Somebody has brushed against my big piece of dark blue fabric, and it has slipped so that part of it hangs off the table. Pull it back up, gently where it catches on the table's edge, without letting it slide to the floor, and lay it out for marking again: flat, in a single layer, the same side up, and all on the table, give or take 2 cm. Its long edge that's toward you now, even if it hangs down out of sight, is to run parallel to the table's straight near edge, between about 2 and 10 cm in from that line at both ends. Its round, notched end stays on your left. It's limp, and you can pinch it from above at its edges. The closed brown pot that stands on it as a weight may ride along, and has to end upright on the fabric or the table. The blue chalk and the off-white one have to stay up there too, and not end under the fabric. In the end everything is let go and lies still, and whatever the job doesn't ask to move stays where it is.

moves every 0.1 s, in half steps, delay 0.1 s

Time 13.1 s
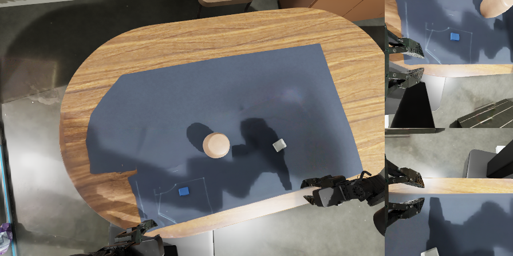C577 R632695222488598484479514597029e625581168 L495696193548588502521491403029e402606151

R507434574503500502509 L461428532501500498509
R502450570504500500510 L469446530502500501511
R500462559504500500507 L477460525502500501507
R496482533503500502505 L490478515
R494492517 L496492509
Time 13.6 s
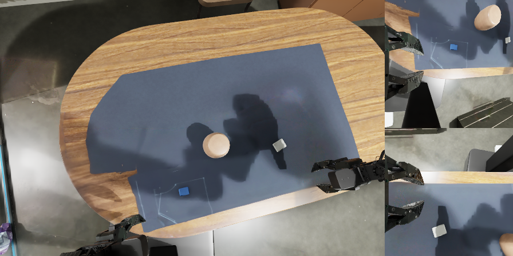C577 R634682235489598484480513597043e627577174 L487683199548588502520491403043e394601153

R491498506
R491500506
R491500506
R491498506
R492498505
R496500502
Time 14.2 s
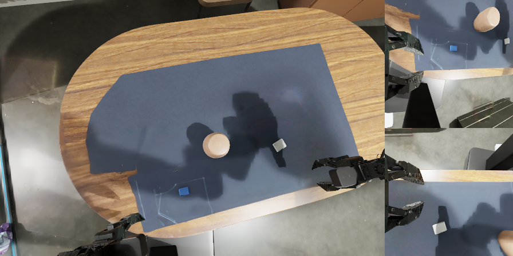C577 R634682237488598485479512597045e627577174 L487682200548588502520491402044e394600153

hold
hold
hold
hold
hold
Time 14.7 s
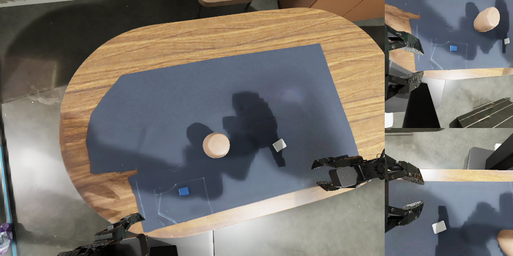C577 R633682237488598485479512597045e627578174 L487682200548588502520491402044e394600153

hold
hold
hold
hold
hold
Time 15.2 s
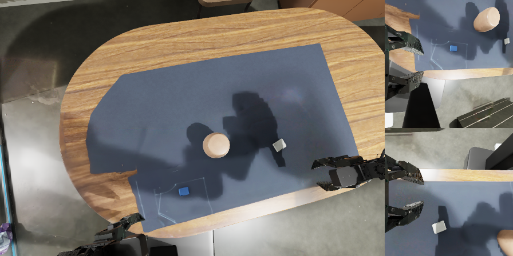C577 R633682237488598485479512597045e626578174 L487682200548588502520491402044e394600153

hold
hold
hold
hold
hold
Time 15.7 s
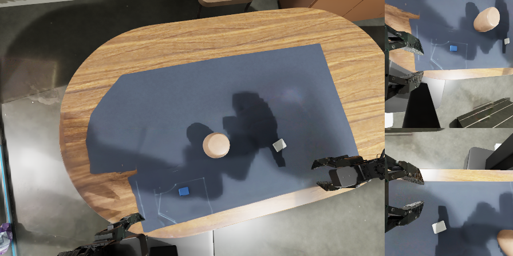C577 R633682237488598485479512597045e626578174 L487682200548588502520491402044e394600153

done
